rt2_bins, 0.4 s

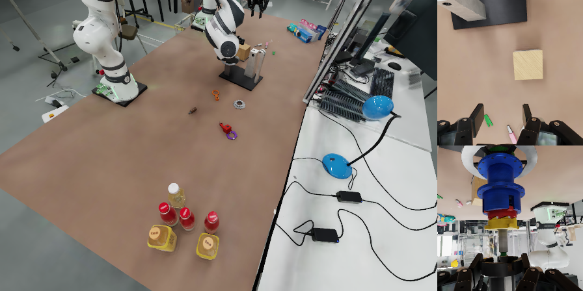R 438 -24 255, -31 91 -28, -95 -31 3, 54. L 477 262 289, 11 4 -99, -97 20 -10, 54. Camera 834 -1081 767, -20 53 -83, 89 44 6

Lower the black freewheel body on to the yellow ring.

0 127 128 126 129 129 122 214 128 128 128 128 128 128 101
